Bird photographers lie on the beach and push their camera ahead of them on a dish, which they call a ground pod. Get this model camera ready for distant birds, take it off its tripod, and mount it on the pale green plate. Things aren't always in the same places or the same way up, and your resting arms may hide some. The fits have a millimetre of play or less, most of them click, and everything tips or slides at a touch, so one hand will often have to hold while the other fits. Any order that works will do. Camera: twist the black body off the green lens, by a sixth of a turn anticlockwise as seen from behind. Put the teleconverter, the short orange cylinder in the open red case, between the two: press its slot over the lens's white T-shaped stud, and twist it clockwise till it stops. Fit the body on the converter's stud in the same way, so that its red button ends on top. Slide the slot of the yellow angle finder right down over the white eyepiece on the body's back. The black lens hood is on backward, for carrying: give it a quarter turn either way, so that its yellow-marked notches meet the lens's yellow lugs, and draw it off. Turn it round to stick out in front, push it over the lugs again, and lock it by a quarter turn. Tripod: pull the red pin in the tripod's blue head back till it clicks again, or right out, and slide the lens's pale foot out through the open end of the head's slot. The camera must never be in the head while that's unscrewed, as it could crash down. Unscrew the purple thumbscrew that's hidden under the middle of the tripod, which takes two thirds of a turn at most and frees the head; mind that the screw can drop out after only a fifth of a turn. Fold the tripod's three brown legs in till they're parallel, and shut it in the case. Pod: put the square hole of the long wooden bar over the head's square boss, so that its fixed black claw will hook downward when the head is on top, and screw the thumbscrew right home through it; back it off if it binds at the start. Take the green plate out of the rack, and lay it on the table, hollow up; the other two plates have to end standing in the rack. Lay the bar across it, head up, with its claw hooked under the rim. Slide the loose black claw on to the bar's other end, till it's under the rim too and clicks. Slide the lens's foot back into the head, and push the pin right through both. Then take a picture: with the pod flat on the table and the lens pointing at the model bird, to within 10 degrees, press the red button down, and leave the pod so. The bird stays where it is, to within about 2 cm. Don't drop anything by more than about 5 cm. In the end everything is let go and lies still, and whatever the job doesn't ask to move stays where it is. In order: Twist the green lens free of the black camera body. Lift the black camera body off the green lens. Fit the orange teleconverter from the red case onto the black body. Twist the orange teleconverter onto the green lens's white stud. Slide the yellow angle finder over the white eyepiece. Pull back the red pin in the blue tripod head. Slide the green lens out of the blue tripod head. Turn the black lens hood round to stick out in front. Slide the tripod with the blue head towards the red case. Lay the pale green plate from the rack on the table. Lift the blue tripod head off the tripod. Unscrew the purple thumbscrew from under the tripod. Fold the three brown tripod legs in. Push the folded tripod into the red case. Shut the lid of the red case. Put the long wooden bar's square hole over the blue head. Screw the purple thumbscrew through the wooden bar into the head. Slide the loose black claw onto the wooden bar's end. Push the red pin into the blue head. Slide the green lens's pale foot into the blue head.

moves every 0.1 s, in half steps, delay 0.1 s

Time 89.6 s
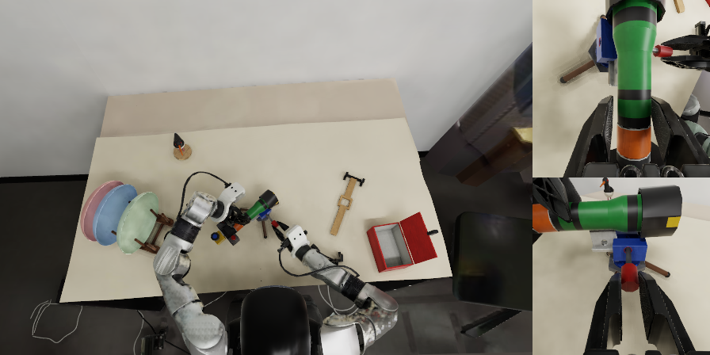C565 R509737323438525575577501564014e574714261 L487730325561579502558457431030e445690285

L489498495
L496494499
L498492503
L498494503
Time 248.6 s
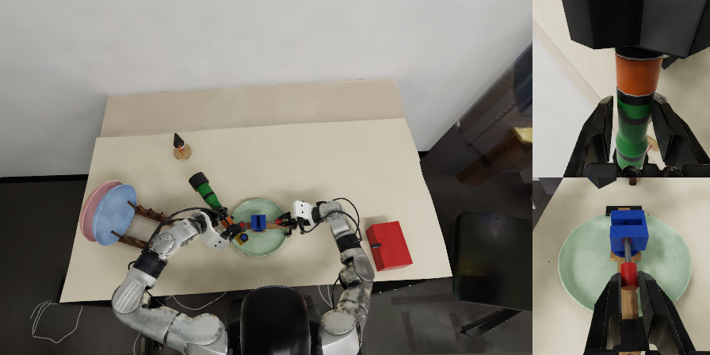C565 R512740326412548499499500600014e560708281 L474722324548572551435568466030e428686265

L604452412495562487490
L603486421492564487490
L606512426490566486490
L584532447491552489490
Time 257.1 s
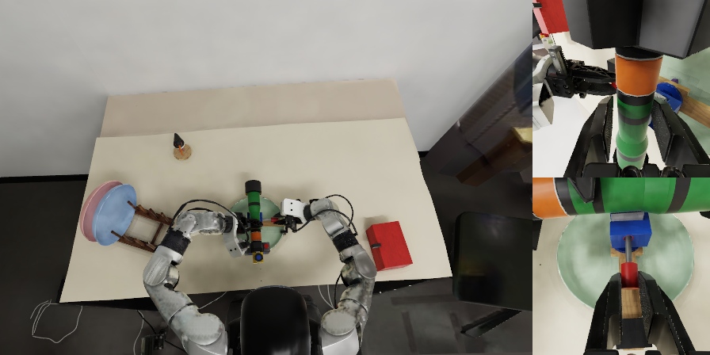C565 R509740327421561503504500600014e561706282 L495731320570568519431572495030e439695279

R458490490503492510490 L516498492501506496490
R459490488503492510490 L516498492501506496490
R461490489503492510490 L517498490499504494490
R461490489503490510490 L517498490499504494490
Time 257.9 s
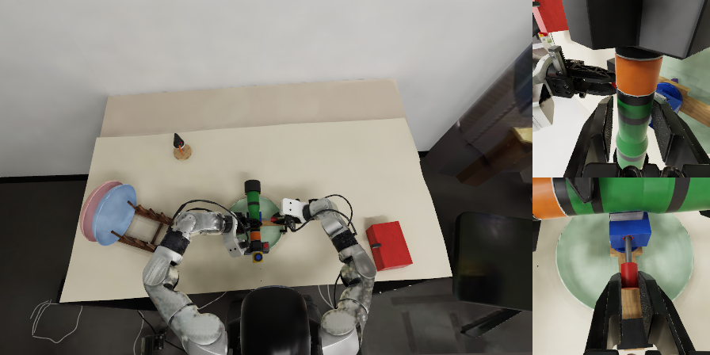C565 R509740327421561503504500600014e561706283 L495731320570569520431572496030e439695279

R462488488501492508490 L517498490499506494490
R462490488501490508490 L517498490497506493490
R462490488503490510490 L518498488497506493490
R462490488503490510490 L518498488497506493490
R500500500500500500490 L518498488499506494490
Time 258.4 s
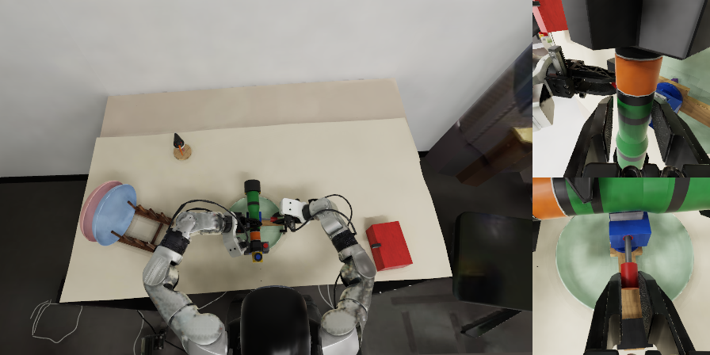C565 R508740327421561503504500600014e560706283 L495731320570568520431572496030e439695279

L518498488499506494490
R492500497 L518498488499506494490
R494500498 L518498488496506495490
R492498497 L518498488496506495490
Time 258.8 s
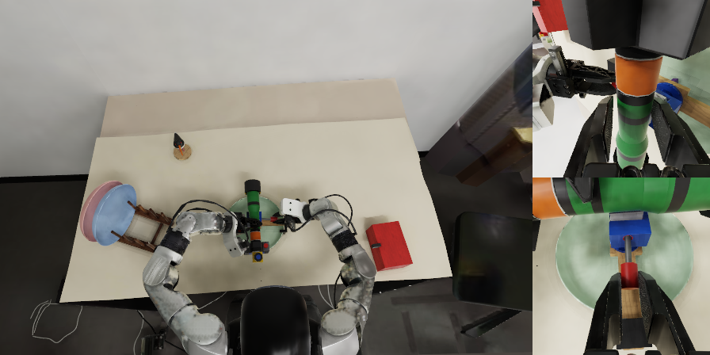C565 R509740328421561504504499600014e561705283 L495731320570569520431572496030e439695279

R494496498499498494490 L513498492498504496490
R494492498501498488490 L508498496
R497492498500496483490 L504498498500502497490
R497490498501496481490 L500498500500500500490
R498488499501496478490
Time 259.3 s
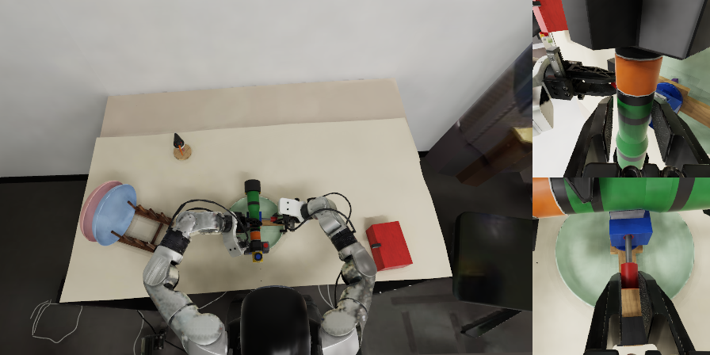C565 R509740327427568503503500600014e560704284 L495731321570568519431572496030e439695279

R500486500502496480490 L503498500
R500488500501496488490
R499490502
R497490500
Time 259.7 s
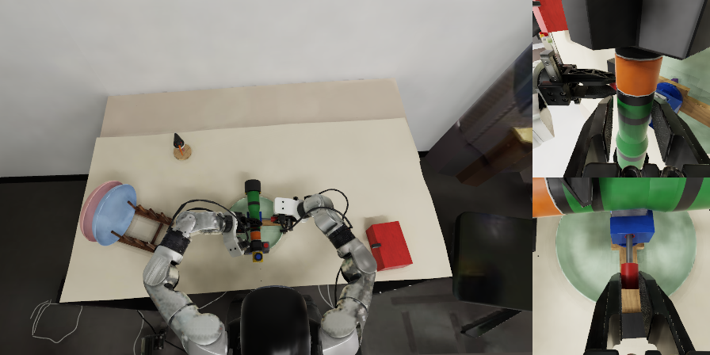C565 R509740327433574502502500600014e560701285 L495731320570568519431572496030e439695279

R497490500
R497490500
R496490502
R496492502
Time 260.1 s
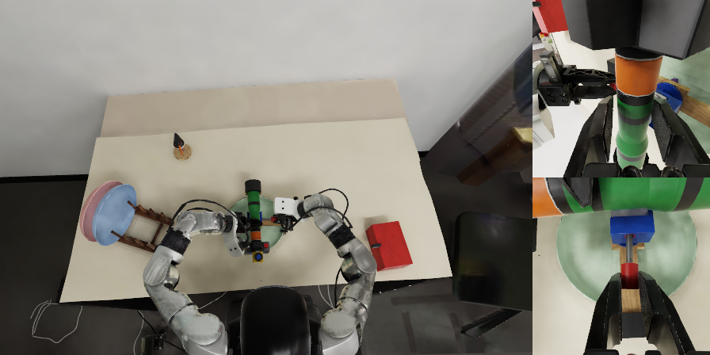C565 R509739327434575501502500600014e560701285 L495731320570568519431572496030e439695279

R496492502
R496492502
R496492502
R496494502
R496494502
R496494502
R497496500
R497496500
R497496500
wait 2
R499498502502496501490
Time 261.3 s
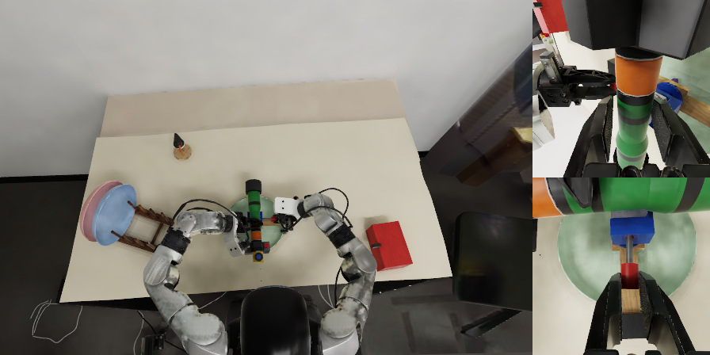C565 R509739327434575501502500600014e560701286 L496730320571568519431572496030e439695279

R498498503500492500490
R495500504500492500490
R489500502
R488502499
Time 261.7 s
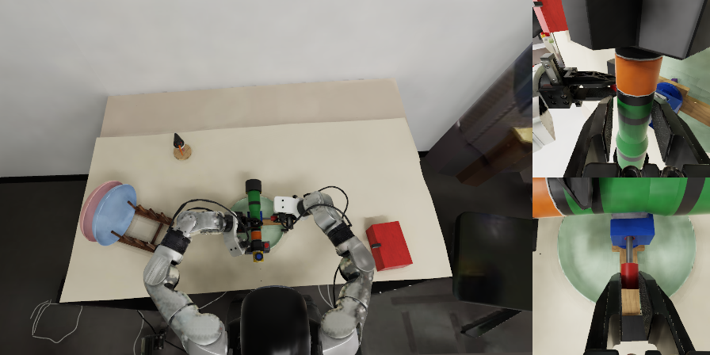C565 R509739328433575499499500600014e559701286 L496730321571568519431573496030e439695279

R487502498
R490500500
R494500498
R497500500
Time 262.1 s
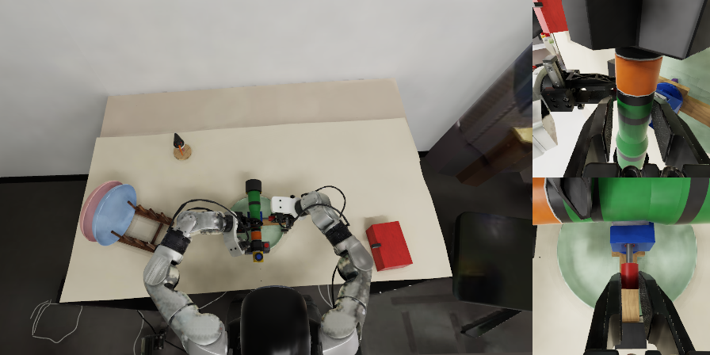C565 R507739328433575499498500600014e558701287 L496730320571568519431573496030e439695279

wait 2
R496502499
R491502499
R487502498
R486502500
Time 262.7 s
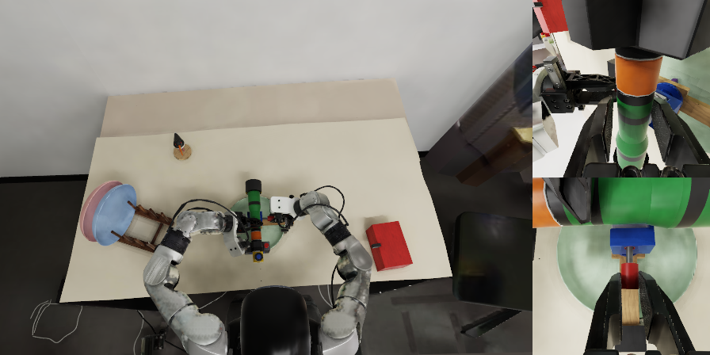C565 R506739328433575499498500600014e557701287 L496730320571568519431572496030e439695279

R490500500
R496500499
hold
hold
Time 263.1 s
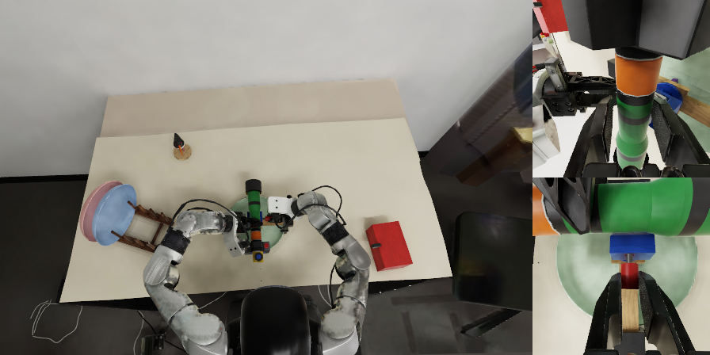C565 R505739328433575499498500600014e556701287 L496730320571568519431572496030e439695279

R493502500
R488502499
R488502499
R488502499
R486502500
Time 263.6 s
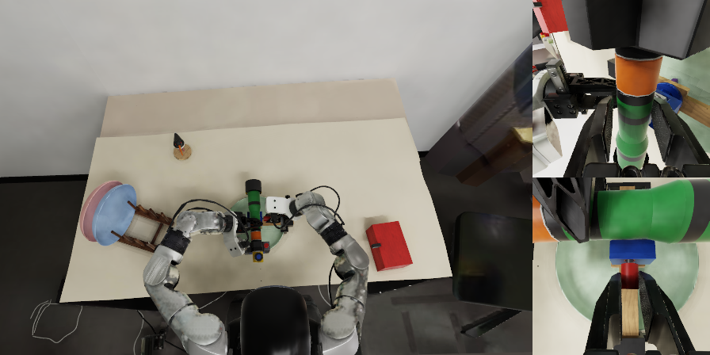C565 R503739328433575499498500600014e555701288 L495730320571568519431572496030e439695279

R487502501
R493502500
R494500498
R494500498
